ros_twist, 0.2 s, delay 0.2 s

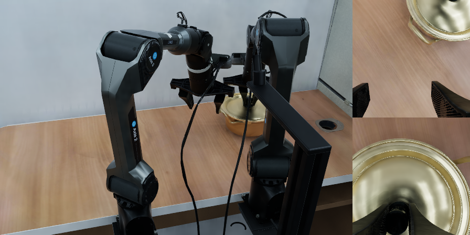R 334 -242 89, 20 -5 -98, -26 -97 0, 23. L 254 -79 138, 25 -22 -94, -55 -83 5, 70. Camera -640 216 693, 82 -20 -53, -23 -97 1

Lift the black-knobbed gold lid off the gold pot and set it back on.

right_twist: {linear: {x: -0.044, y: -0.047, z: 0.111}, angular: {x: 0.00, y: -0.02, z: -0.15}}
right_gripper: {position: 0.012}
left_twist: {linear: {x: 0.000, y: 0.000, z: 0.000}, angular: {x: 0.00, y: 0.00, z: 0.00}}
left_gripper: {position: 0.070}
